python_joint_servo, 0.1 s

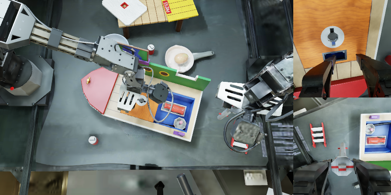R joints 32 -14 19 0 84 -38, -154 -231 218, -1 0 -100, 33 94 -1, 38. L joints -9 19 7 -9 66 10, -94 73 80, -15 4 -99, -95 28 15, 35. Camera -313 20 825, 30 -1 -95, 0 -100 1
right.servo_j([0.552, -0.239, 0.329, 0.008, 1.459, -0.663])
right.gripper.move(0.038)
left.servo_j([-0.151, 0.333, 0.114, -0.163, 1.153, 0.182])
left.gripper.move(0.035)

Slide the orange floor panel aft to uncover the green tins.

right.gripper.move(0.027)
left.servo_j([-0.162, 0.349, 0.128, -0.139, 1.127, 0.171])
